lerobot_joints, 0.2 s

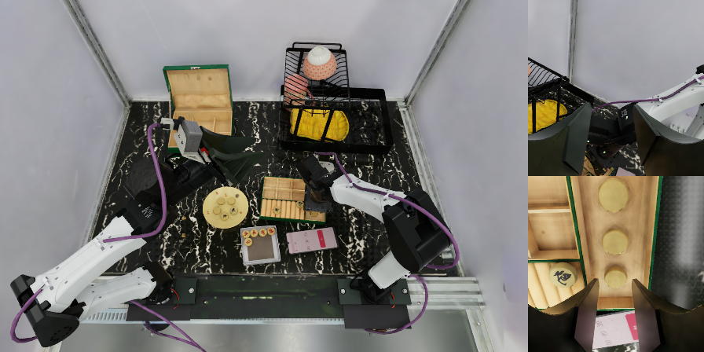R joints 34 91 52 -35 12 39, 252 -156 33, 34 -3 -94, -11 -99 -1, 35. L joints -46 54 55 18 13 -17, 203 25 442, 48 -81 32, -88 -44 20, 44. Camera -163 -6 950, 51 1 -86, 0 -100 -1
{"right_j1.pos": 33.7, "right_j2.pos": 90.8, "right_j3.pos": 51.9, "right_j4.pos": -35.0, "right_j5.pos": 12.3, "right_j6.pos": 38.7, "right_grip.pos": 42, "left_j1.pos": -46.2, "left_j2.pos": 54.2, "left_j3.pos": 55.3, "left_j4.pos": 18.3, "left_j5.pos": 12.8, "left_j6.pos": -17.5, "left_grip.pos": 53}

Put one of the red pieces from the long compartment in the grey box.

{"right_j1.pos": 33.4, "right_j2.pos": 92.8, "right_j3.pos": 51.5, "right_j4.pos": -33.5, "right_j5.pos": 12.0, "right_j6.pos": 38.1, "right_grip.pos": 42, "left_j1.pos": -46.2, "left_j2.pos": 54.2, "left_j3.pos": 55.3, "left_j4.pos": 18.3, "left_j5.pos": 12.8, "left_j6.pos": -17.5, "left_grip.pos": 53}
